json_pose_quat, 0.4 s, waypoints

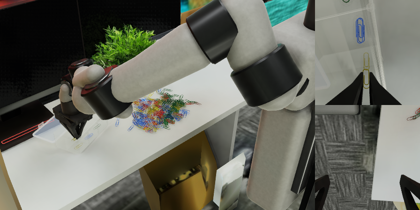R 296 -277 230, -4 1 -100, 100 0 -4, 89. L 525 204 49, -2 0 -100, -99 -13 2, 8. Camera -270 646 773, 59 -57 -58, -70 -72 0
{"right": {"position": [0.296, -0.277, 0.230], "rotation": [0.017, -0.706, -0.708, 0.010], "gripper": 0.089}, "left": {"position": [0.525, 0.204, 0.049], "rotation": [0.007, 0.753, -0.658, -0.005], "gripper": 0.008}}

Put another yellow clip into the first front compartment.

{"right": {"position": [0.296, -0.277, 0.229], "rotation": [0.013, -0.706, -0.708, 0.007]}, "left": {"position": [0.527, 0.204, 0.043], "rotation": [-0.001, 0.752, -0.659, -0.001], "gripper": 0.023}}
